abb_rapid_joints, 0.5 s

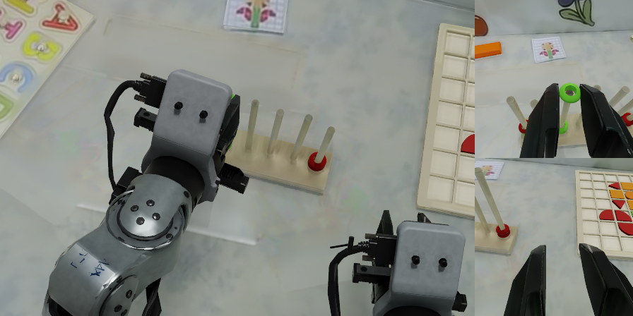R joints -15 -30 13 -33 43 42 -28, 319 -130 88, 90 11 -42, 13 -99 0, 25. L joints -38 -2 -7 -25 -8 70 17, 380 57 126, 90 -12 -41, -14 -99 -2, 17. Camera 117 -24 711, 34 9 -94, 24 -97 0
T_ROB_R: MoveAbsJ [-15.1,-29.5,13.3,-33.1,43.3,42.4,-28.0], vmax, fine, tool0;
T_ROB_R: g_MoveTo 24.9;
T_ROB_L: MoveAbsJ [-38.2,-2.2,-6.9,-24.7,-8.0,69.7,16.8], vmax, fine, tool0;
T_ROB_L: g_MoveTo 17.1;

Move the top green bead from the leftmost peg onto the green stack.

T_ROB_R: g_MoveTo 24.4;
T_ROB_L: MoveAbsJ [-39.0,-2.5,-6.7,-22.8,-7.6,68.5,17.1], vmax, fine, tool0;
T_ROB_L: g_MoveTo 11.3;
